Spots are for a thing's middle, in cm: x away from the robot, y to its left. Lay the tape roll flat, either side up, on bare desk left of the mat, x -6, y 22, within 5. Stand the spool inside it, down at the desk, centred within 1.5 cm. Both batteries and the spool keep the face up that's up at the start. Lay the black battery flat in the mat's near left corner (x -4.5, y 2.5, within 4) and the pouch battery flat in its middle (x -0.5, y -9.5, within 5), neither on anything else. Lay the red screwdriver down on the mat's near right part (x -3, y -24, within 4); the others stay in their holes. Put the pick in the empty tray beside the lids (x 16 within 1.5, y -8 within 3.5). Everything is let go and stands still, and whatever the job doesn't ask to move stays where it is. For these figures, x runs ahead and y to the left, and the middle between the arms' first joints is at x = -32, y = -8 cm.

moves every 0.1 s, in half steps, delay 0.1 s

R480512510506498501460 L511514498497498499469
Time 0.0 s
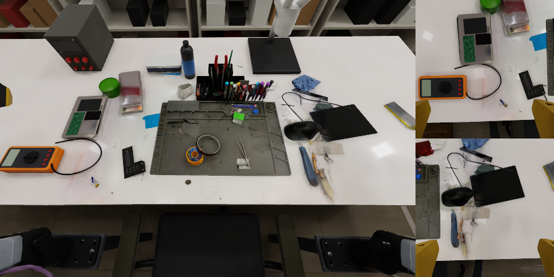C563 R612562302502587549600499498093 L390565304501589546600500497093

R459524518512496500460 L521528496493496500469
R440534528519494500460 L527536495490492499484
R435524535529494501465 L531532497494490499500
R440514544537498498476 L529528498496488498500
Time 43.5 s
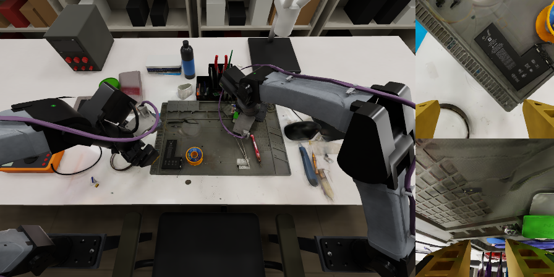C563 R542632343531587537413510548029 L455619302524594523571499430075

R490464514508502514500 L547484499494494513500
R490464514507502515500 L567484498492498514500
R488464512507502515500 L548486498495498510500
R491464520509502515500 L541486498495496510500
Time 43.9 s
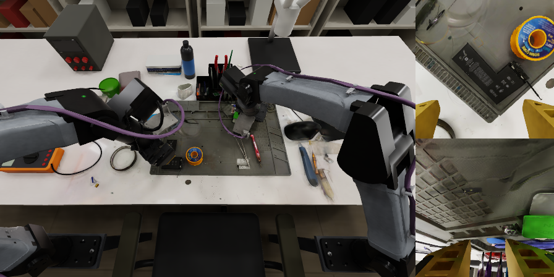C563 R542632343531587537413510548029 L466617302521596519568499427075

R492464526509504515500 L546486498494496513500
R496464531509504515500 L563484499492500514500
R494464532509502515500 L549488496496500512500
R495466534511502517500 L532492494494498513500
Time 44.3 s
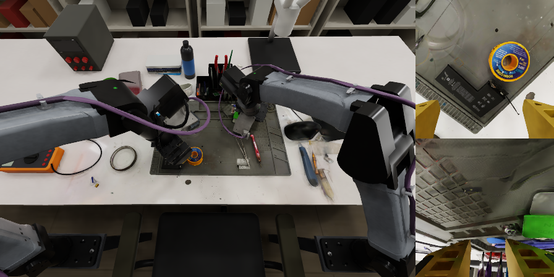C563 R542632343531587537413510548029 L478616302519597515565499424075

R492472533511502517500 L519496493494496513500
R492474533512502519500 L527496498496496512500
R491474531512502519500 L526498496496496512500
R492476529511502517500 L517496497496496512500
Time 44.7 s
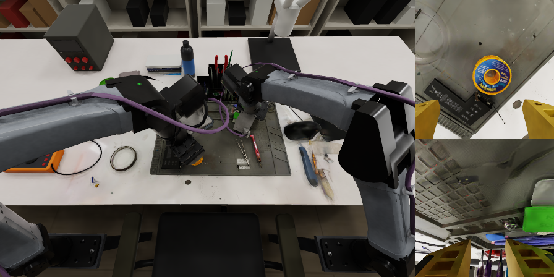C563 R543632345530587538413508549029 L485616301517598512563498422075

R493476523509502515500 L504496500498494508500
R495480522508502514500 L493502500498494508500
R496482521508500514500 L490506499500494507500
R496484521509502515500 L494512501500494507500
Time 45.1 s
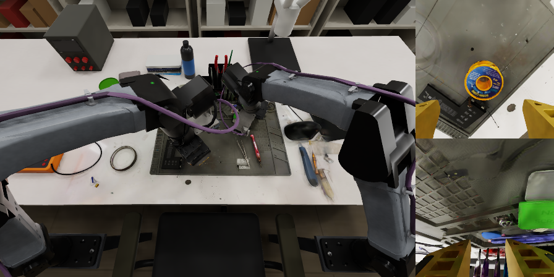C563 R542632346529587540413507549029 L488617301515598510562498422075

R499484522509502515500 L494514501500494507500
R497480525511502517500 L497518502501494506500
R498482523509502515500 L497514502501494506500
R498482523507502515500 L495510503503494505500
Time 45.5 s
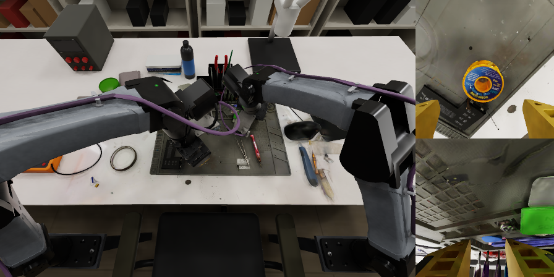C563 R543633346529587541413506549029 L488619300514599509562498422075

R498482520507502515500 L493508504503494505500
R498482520507502515500 L491506505503494505500
R499482517506502513500 L491506505502494503500
R498482515504502514500 L493506504502494503500
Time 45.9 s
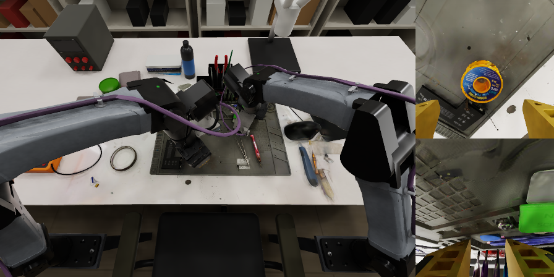C563 R543633347528586542413505549029 L488619300513599508562498421075

R499482514504502514500 L491506505503494505500
R499482514504502514500 L491506505503494505500
R499482514504502514500 L491506505503494505500
R498482513504502514500 L491506505503494505500
R498482513503502512500 L491506505502494503500
R497480511505502511500 L493506504502494503500
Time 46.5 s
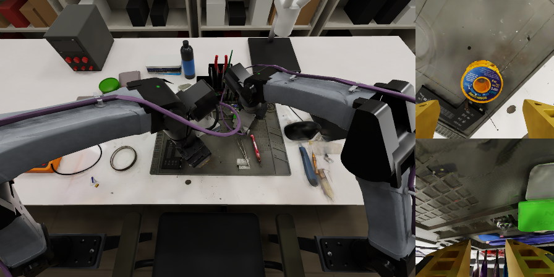C563 R543633348527586542413503550029 L488619300513599509562499422075

R494478509504500510500 L495506503502494503500
R494478509504500510500 L494506501
R494478509504500510500 L494506501
R494478509504500510500 L496506500
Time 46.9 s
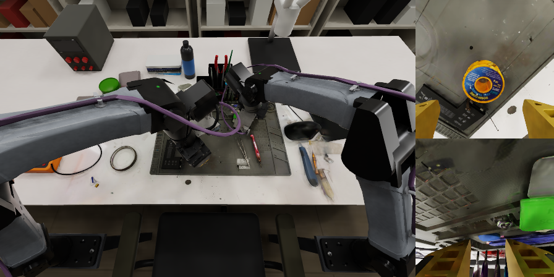C563 R543633348527587542413502550029 L488619300513599509563499423075

R494478509504500510500 L496504500
R494478509504500510500 L497504502
R495478508504500510500 L497504502
R494478506504500507500 L497504502
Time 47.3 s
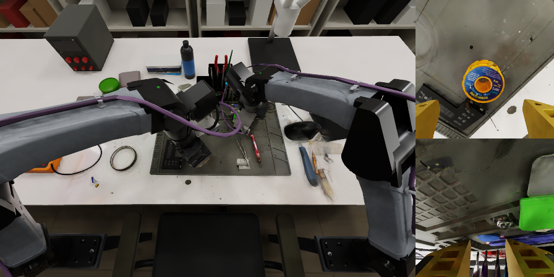C563 R543633349526587542413502550029 L488619300512599509564499423075

R494480506505500504500 L497504502
R496482505 L497504502
R498482504 L497504502
R498482504 L497504499
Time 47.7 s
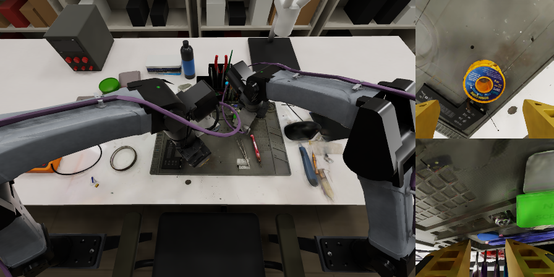C563 R543633349524588541413500550029 L488619301512599510564500423075

R498482504
R498482504
R498482504
R498484504
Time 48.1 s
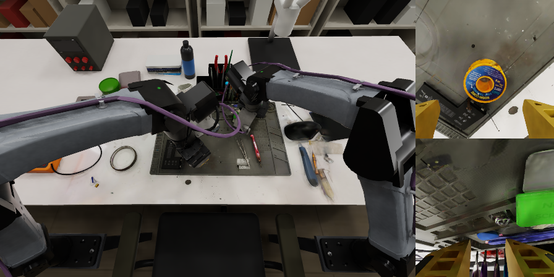C563 R543632349524588541413500550030 L487620300511599510565500424075

R498488504
R499494503
hold
hold
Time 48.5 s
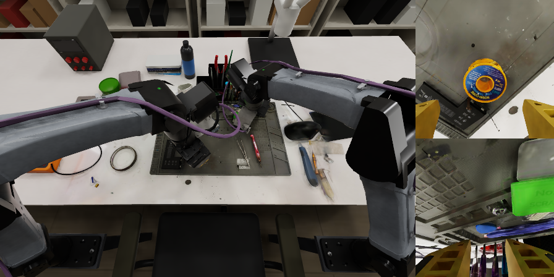C563 R543631349523587542413499550030 L487620300511599510565500424075

hold
R503510501499500498500 L503522501
R506522499496502498500 L506542501
R506522499 L506540501
R509532499495502496500 L509540504
R511542498494502494500 L512536504
